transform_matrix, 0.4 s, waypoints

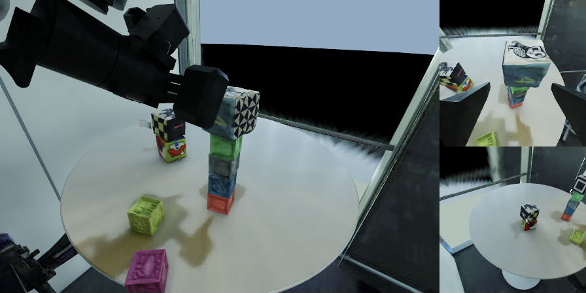R 466 -150 289, 86 -8 -51, -10 -100 0, 86. Camera 229 -350 388, 73 47 -49, 55 -83 3
matrix: 0.508 -0.098 0.856 0.466 -0.049 -0.995 -0.085 -0.150 0.860 0.001 -0.510 0.289; gripper: 0.086

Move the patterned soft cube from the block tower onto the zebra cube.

matrix: 0.501 -0.112 0.858 0.468 -0.056 -0.994 -0.097 -0.160 0.864 0.001 -0.504 0.293
